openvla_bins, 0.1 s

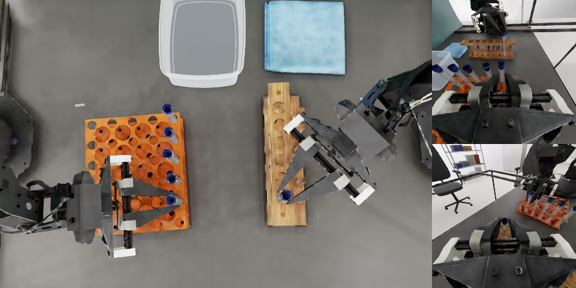R 111 74 559, -71 69 14, -67 -72 16, 15. L -75 93 598, 95 -3 32, 8 98 -15, 12. Camera 688, -3 -19 -98

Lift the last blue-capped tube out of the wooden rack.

128 128 128 128 128 128 0 128 128 128 128 128 128 0
